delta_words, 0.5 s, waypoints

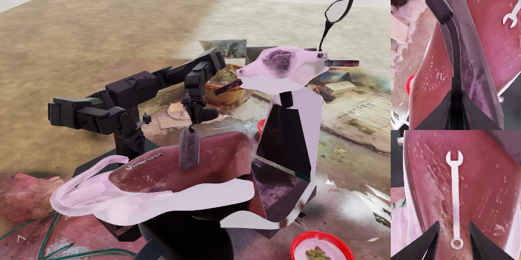R -219 832 1077, 32 95 4, 66 -19 -73, 40. L -1 808 1245, 2 85 -52, -94 19 28, 14. Base. Camera 1757, 0 56 83, 100 0 0

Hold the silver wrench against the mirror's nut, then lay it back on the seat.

R right 0 open 1 L right 3 up 7 near 1 tipnear 1 ccw 1 close 14 B500500500
